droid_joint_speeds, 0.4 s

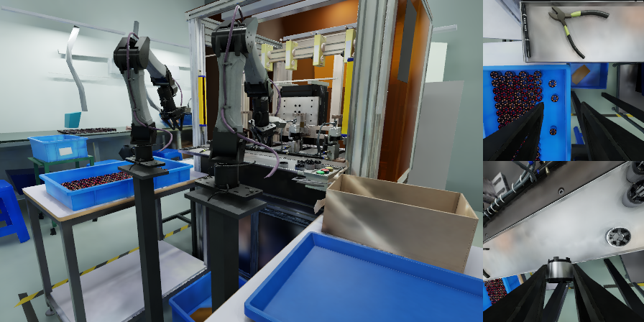R joints 24 97 63 -29 -3 43, 362 -62 233, 40 22 -89, -25 -91 -34, 34. L joints 37 78 57 -53 11 33, 242 374 273, 33 2 -94, 5 -100 0, 48. Camera -444 -705 376, 71 67 -21, 69 -73 0

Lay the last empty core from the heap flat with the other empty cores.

[-0.23, 0.43, 0.75, -0.72, -0.10, 0.26, 1.00, 0.00, 0.00, 0.00, 0.00, 0.00, 0.00, 0.46]
